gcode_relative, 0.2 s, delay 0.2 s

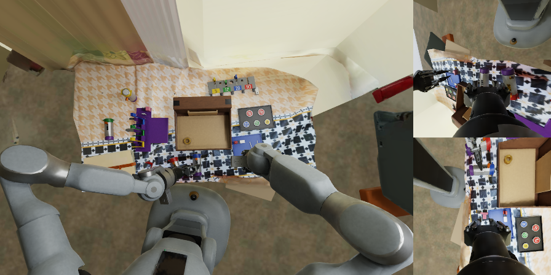R 395 -194 53, -2 7 -100, 98 20 0, 27. L 336 13 38, 30 -43 -85, -21 84 -50, 53. Camera 364 -40 1082, 10 2 -99, 18 -98 0

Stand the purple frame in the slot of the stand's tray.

T1 G91 G1 X0.0 Y0.0 Z0.0 A0.0 B0.0 C0.0 S28.5
T2 G91 G1 X4.7 Y46.2 Z24.0 A-0.1 B6.7 C5.6 S38.1
